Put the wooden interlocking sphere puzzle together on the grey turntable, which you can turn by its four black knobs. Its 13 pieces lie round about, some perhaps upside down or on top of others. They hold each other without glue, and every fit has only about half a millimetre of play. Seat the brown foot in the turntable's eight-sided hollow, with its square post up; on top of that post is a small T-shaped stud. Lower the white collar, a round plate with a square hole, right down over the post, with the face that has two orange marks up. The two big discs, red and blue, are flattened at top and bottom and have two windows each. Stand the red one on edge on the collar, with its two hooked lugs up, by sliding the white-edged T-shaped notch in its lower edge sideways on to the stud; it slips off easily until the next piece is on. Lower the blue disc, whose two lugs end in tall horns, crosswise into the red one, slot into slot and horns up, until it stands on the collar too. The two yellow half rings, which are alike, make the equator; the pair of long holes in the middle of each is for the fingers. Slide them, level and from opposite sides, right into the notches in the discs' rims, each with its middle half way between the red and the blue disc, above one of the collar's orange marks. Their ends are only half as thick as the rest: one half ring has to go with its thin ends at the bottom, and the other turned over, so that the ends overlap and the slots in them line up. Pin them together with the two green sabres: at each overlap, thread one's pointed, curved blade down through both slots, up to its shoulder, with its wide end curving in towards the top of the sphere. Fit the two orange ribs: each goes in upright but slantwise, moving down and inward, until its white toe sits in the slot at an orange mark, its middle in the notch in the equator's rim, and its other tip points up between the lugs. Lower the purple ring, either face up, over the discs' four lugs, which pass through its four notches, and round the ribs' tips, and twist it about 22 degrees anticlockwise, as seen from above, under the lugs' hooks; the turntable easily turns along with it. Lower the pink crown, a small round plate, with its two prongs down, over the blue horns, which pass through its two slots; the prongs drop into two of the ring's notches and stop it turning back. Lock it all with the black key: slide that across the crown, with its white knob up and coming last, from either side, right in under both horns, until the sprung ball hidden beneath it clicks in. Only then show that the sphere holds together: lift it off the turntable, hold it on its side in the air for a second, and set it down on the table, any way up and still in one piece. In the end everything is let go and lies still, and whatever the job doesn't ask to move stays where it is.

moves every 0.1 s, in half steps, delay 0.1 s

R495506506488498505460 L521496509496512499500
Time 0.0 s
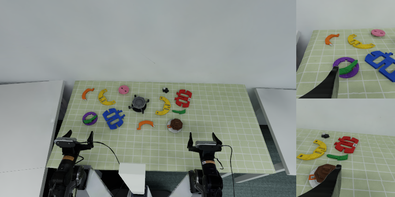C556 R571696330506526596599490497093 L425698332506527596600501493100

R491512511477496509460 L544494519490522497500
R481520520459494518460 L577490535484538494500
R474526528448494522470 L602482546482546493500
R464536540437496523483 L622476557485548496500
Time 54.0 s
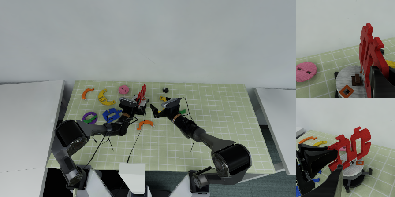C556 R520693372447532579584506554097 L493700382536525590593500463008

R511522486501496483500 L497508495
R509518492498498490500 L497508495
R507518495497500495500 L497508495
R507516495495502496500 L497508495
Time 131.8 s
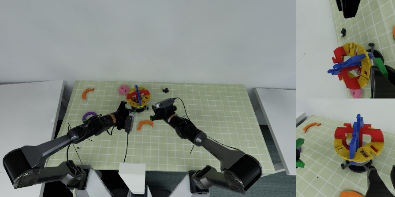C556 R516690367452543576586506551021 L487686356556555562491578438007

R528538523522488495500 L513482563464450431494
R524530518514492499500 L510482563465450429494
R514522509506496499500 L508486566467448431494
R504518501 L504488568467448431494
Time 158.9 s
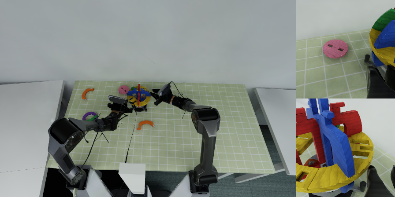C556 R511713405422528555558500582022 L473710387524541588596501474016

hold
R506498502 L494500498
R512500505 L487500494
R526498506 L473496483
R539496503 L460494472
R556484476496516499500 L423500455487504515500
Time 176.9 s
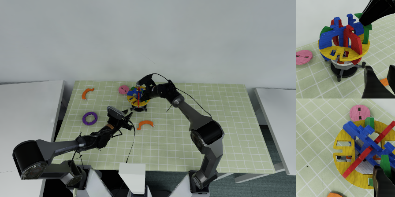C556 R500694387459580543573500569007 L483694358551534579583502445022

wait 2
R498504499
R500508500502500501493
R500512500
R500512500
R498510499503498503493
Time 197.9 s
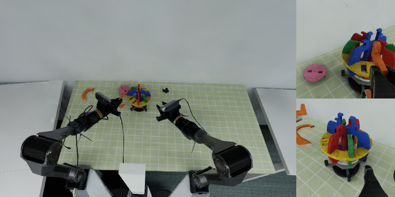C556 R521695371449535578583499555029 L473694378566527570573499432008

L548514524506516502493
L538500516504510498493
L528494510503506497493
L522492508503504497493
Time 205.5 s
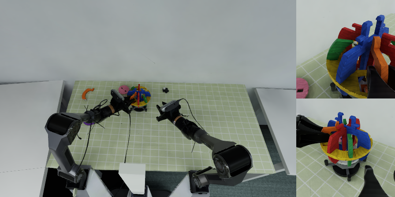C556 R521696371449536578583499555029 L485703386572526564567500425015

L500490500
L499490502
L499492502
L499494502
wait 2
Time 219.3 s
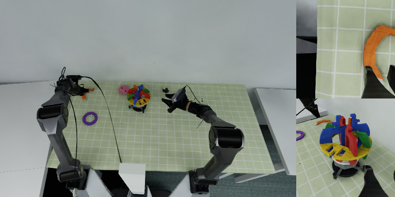C556 R528696383425535556560499580029 L399725410499592539600501501023

L500536513496500499509
L500542516496500499505
L503540515
L504532517
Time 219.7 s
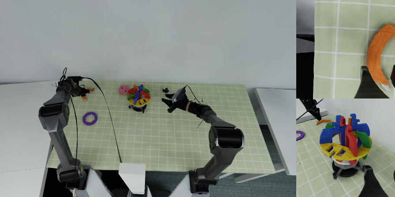C556 R528696383425535556560499580029 L399732412500593536600500502032

L505526519
L503514518
L504504514506502502500
L504496511506502502500
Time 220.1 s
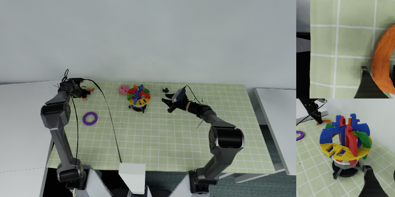C556 R528696383425535556560499580029 L398736413500594535600500502032

L505496509
L506496508
L506496508
L505496507
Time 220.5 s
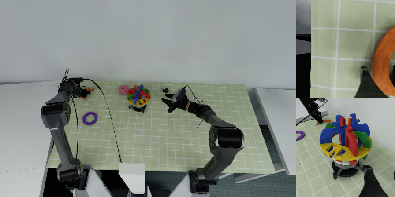C556 R528696383425535556560499580029 L398735414499593537600500501032

L503498503
hold
hold
hold
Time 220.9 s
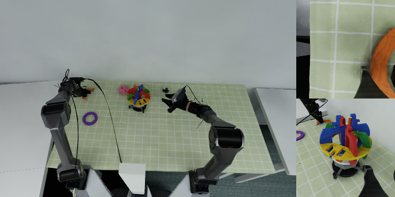C556 R528696383425535556560499580029 L399735414499593538600501501032

hold
L501500498500500500468
L501500498500500500468
L501500498500500500482
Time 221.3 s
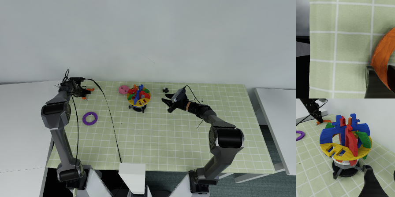C556 R528696383425535556560499580029 L399735414499593538600501501019

L501500498500500500482
L500500500500500500482
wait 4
R500492500495512506494 L500488497
R499486502490524512494 L500476497
R502476501482544522500 L515452494503510505490
R500462503477556528500 L529434490510518513490
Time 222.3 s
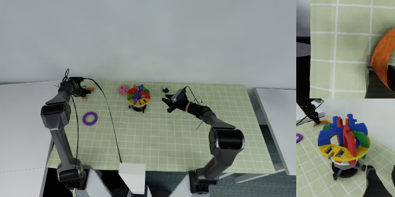C556 R527695383429535562567506574024 L399732414499592539600501500019

R503454503471562538500 L560416484521536525490
R505450504467566546500 L581408484530548536490
R506448502462564552500 L597404487541556539490
R508448499460560558500 L601402488543560539490
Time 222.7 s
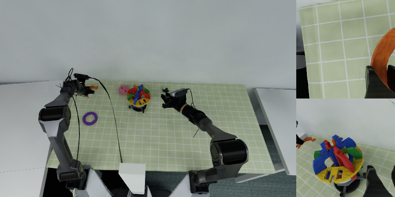C556 R527687384447533578584533543024 L413718410497586552596517478019

R507450498459556562500 L604404487547560537490
R504444498459552565500 L607406487549558535490
R501444498459548565500 L612408487551558532490
R501444496459544568500 L615408486551558529490
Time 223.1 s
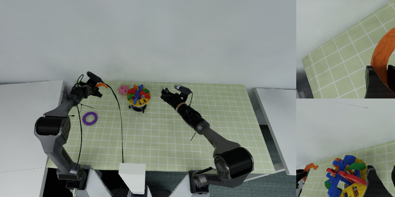C556 R528680384461537584575566506024 L431704406503569572579543455019

R498448493458540569500 L619408485552558528490
R496448492457538571500 L621410483554558526490
R495450491456534572500 L625410481555556522490
R495450491454530571500 L626412480556556520490
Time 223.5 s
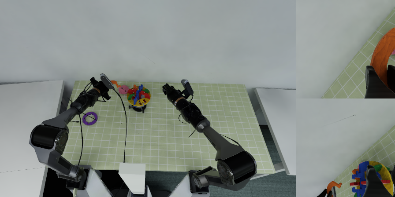C556 R528673385466543583542586472024 L452690403521548585553567448019

R493452489454526571500 L630412478557556516490
R493452489454524571500 L630412478558554512490
R493454489456522572500 L630412475561552511490
R493456489454520574500 L631414474562552510490
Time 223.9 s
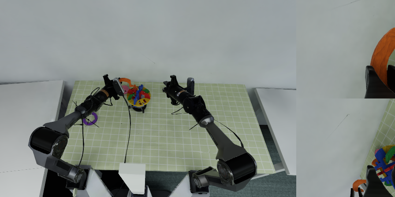C556 R527665384460549577500584446024 L473677399546524586532586459019

R490460490452516574500 L631418474563550508490
R489464491450512576500 L633418475565550507490
R488468493451508571500 L623418477563546503490
R486470491454506568500 L614422478562542500490
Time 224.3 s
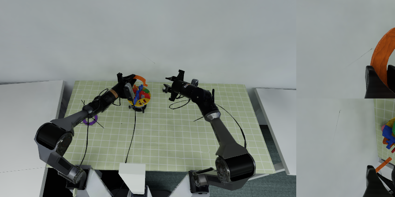C556 R527659384447549569463560429024 L494665394568499573519597484019

R486474491461502559500 L593436481555534496490
R488476493465500552500 L575446484548528496490
R489482494475498539500 L554460488537522497490
R489484494480498530500 L539468491528516497490
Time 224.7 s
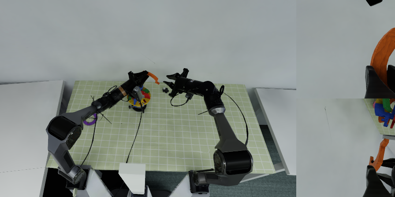C556 R527656384435545561447531421024 L508656392580479556520598508019

R491488492488498518500 L524480494518510497490
R492492494494498511500 L514488499510506498490
R492494494498498506500 L507492501
R494494495 L506494502
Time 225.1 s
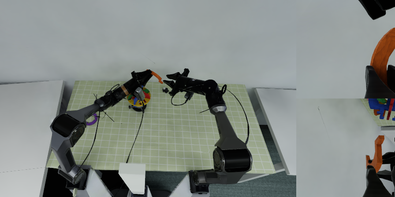C556 R526655383433543560445525420024 L510655391581476553520597512019

R494496495 L504494501
R494496495 L503494503
R495496496 L503496503
R495498496
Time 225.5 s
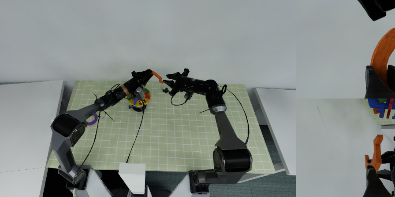C556 R526655383432543560445525420024 L510654391582475552521597514019

R497498497
hold
hold
R485506511
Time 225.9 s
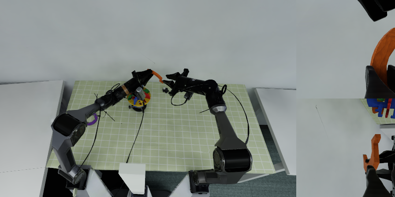C556 R526655383432543559446524420024 L511654391582475552521597513019

R472514521499502502500
R469518529
R472516531
R477514528
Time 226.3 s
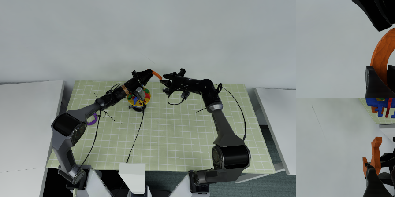C556 R521657386431543558446523419024 L511654391582475552521597513019

R478512526
R488508518
R494502513
R499498507
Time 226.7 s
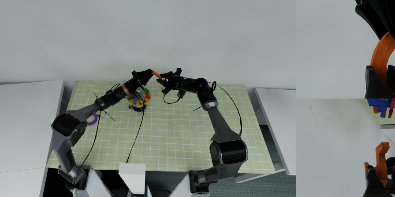C556 R519659388432543559445523419024 L511654391582475552521597513019

R499498507
R501498506
R501500506
R501500506
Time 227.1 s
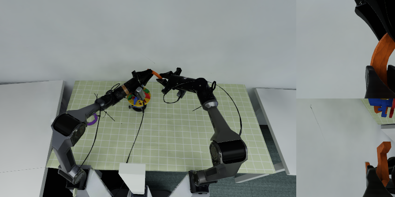C556 R519659389432543559445523420024 L511654391582475552521597513019

hold
hold
hold
hold
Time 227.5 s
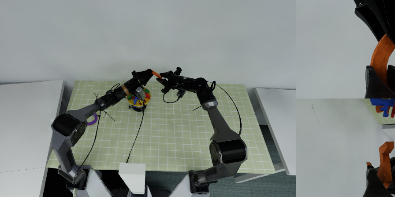C556 R519659389432543560444523420024 L511654391582475552521597513019

R500500500500500500476
R500500500500500500476
R500500500500500500490
R500500500500500500493
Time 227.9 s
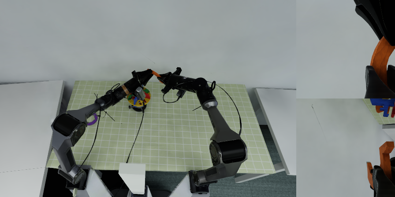C556 R519659389432543560444523420007 L511654391582475552521597513019

R500500500500500500493
R500500500500500500493
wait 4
L500500500500500500514
L500500500500500500512
L500500500500500500509
hold
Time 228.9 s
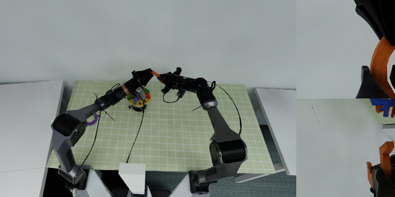C556 R519659389432543560444523420008 L511654391582475552521597513030

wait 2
L491502495
L484506492
L468512482
L455516473
L449518468493500502500
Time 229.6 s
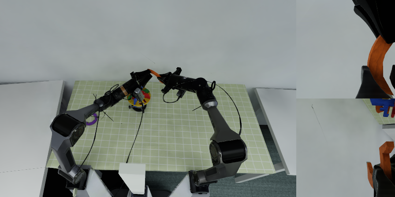C556 R519659389432543560444523420008 L507656389582475552522597512030

L448522465489500501500
R503508487506496487493 L439540457466502498500
R506516474513490475493 L431556451448504493500
R508526462523482457493 L430568450429504488500
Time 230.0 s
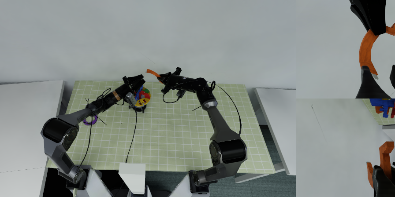C556 R519660388433545559447527420008 L497661383582482554523597498030

R509528455532474446493 L430574453421504486500
R506530453538466435493 L438576459415502484500
R504532454542462431493 L443578463413500483500
R502534457543458429493 L448576465413496480500
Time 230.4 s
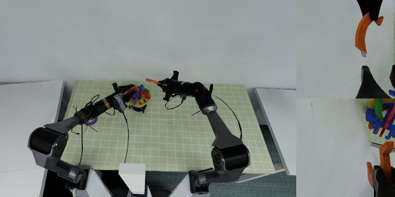C556 R519665381439555557474554420008 L487670375583498556532584456030

R501534462543456429493 L452576468413492480500
R497534466542452431493 L453576469414488478500
R494532469542450431493 L453576469414486478500
R495532472540448429493 L456574469419482479500
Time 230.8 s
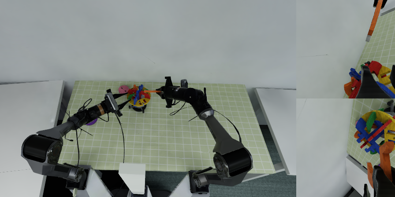C556 R516671375446564554518572433008 L480680370581514557544549425030

R495532475541448432493 L456572469423480483500
R492534478539446434493 L458564473435480488500
R490534481539446434493 L461558475444482490500
R487534484539444434493 L467548480460484492500
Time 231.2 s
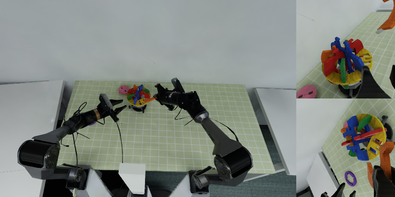C556 R513677371454572552561568460008 L474689366578528556555513417030

R486538491536442434493 L473540483470486496500
R483544496535440433493 L481528489482490500500
R480552499532440433493 L488518493490494502500
R475556505532440433493 L491514495496496505500
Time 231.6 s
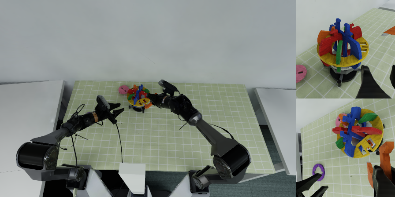C556 R510683369462576552589546497008 L472692364576532556559501419030

R470558511531438435493 L491512495
R460564524528440438493 L491512495
R452566536526442441493 L491512495
R461546543519460458493 L493510496
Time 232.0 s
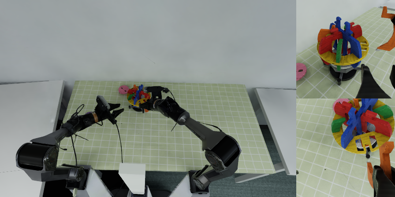C556 R502696372472581552593509535008 L471693364576533556560501420030

R474528544513474475493 L496506499
R489510535509488489493
R495502527507494495493
R500498518505496497493
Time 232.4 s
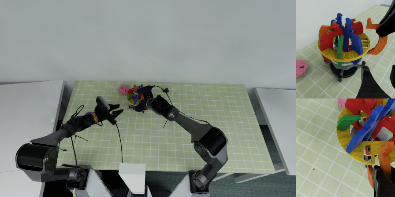C556 R499699376474581552590502543008 L471693364575534557560501420030

R504498514
R507498511
R505498509
R506496508
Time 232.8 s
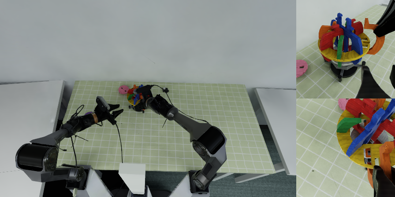C556 R499699376474581552590501543008 L471693364575534557560501420030

R506496508
R505498507
R503498505
hold
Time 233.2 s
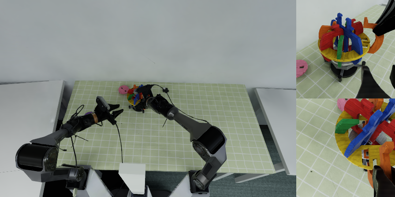C556 R499699377474581553590500544008 L471693364575534557560501420030

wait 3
R499500502
R498502506
R498504509
R498506509
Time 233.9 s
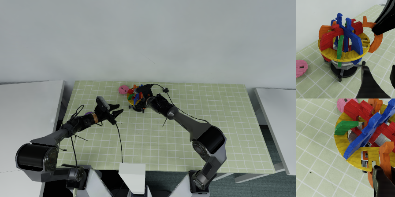C556 R499699378474581553590500544008 L471693364575534557560501420030

R496506507
R496504507
R496502505
hold
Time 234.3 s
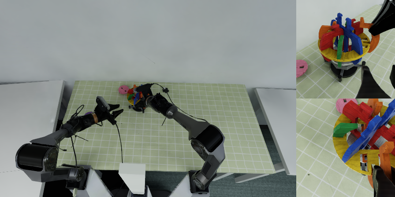C556 R499700380474580554590499544008 L471693364575534557560501420030

hold
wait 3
R496504505
R495508509
R494510511
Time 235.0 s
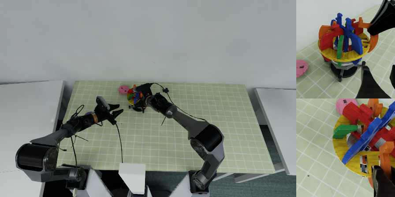C556 R498700381474581553590499544008 L471693364575534557560501420030

R494510511
R495510509
R495508509
R494508508
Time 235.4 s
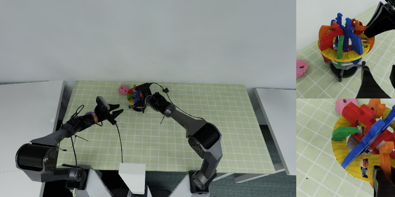C556 R498702382474581553590499544008 L471693364575534557560501420030

R494508508
R495510509
R495512509
R496508505
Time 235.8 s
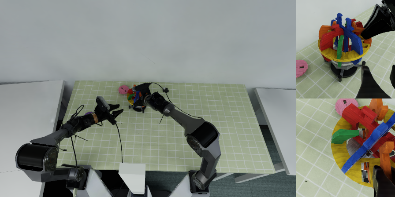C556 R497704384474581553590500544008 L471693364575534557560501420030

R499504502
hold
hold
R500502500500500500514
R500502500500500500508
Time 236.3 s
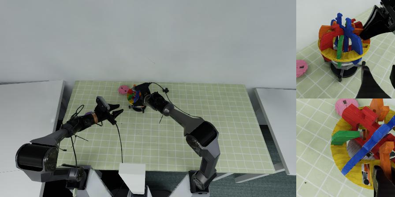C556 R497704384474581553590500544010 L471693364575534557560501420030

hold
hold
hold
hold
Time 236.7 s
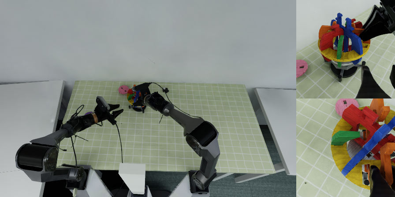C556 R497704384474580553590500544016 L471693364575534557560501420030

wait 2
R504492493 L489506501498490493540
R505486488 L480514502495478488540
R509470476 L463522503491462482540
R514456467 L450526508491450480536
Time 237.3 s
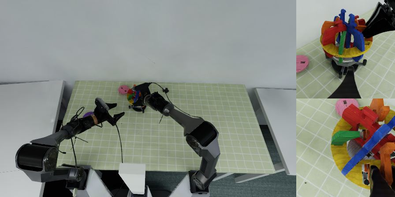C556 R497703384474580554590500544016 L468696364571533563568496426078

R522450461502498501500 L437536507490440484522
R526450459505496504500 L428544508489436488507
R537460465521492512500 L420550509488436495500
R546466473536488522500 L414552509487436500500
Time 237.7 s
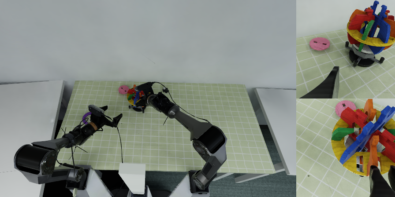C556 R501696378471578556589500545016 L458702364548532581587486453100

R550474487551484529500 L411556507484438507500
R551474498560484531500 L411562504480438512500
R546476501559486529500 L411566501476438516500
R541476500556488526500 L410568498473436517500
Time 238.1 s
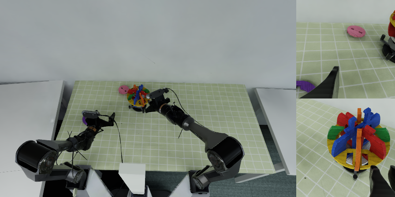C556 R511695377454551573585502552016 L442712365512543589599489492100

R536476501547492521500 L412566497470434517500
R533478498540496520500 L416560501470432514500
R524480496530496514500 L428550502471432507500
R518486497524496509500 L436546499472432503500
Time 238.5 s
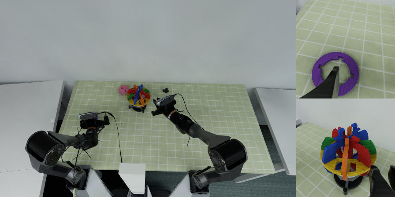C556 R516692377449530580584501554016 L429721366479555581596497527100

R508496496513498503500 L453538497476440498500
R501502496506498499500 L465532495478450495500
R498504496 L477524496484462494500
R500506497 L483518499488472495500
